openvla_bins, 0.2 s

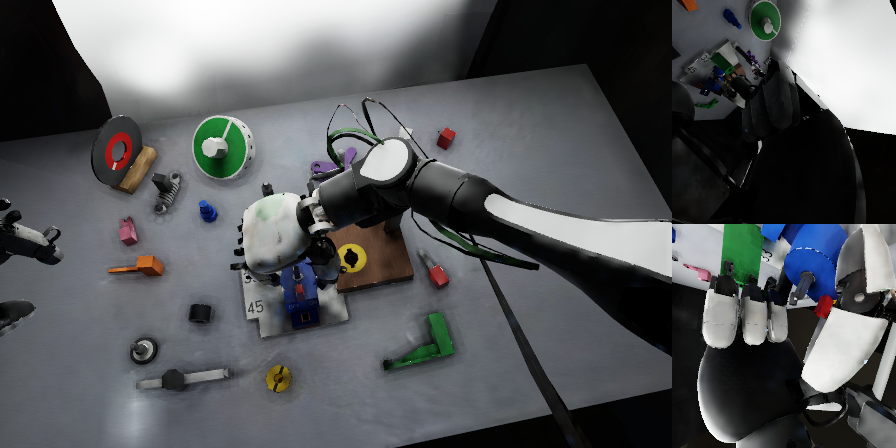R -55 80 623, 3 89 45, 99 2 -11, 51, tips 43 112 70, 45 36 76, 27 74 4, 40 74 -9, 51 73 -27. L -324 62 467, 66 41 63, 43 -89 13, 43, tips 34 -107 71, 35 -38 73, 12 -75 5, 24 -77 -10, 38 -77 -26. Camera 640, 0 -43 -90

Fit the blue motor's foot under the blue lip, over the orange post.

127 126 129 130 128 128 7 128 128 128 128 128 128 128 128 128 128 128 128 128 128 128 128 128 128 128 128 128 107 128 128 128 128 128 128 128 128 128 128 128 128 128 128 128
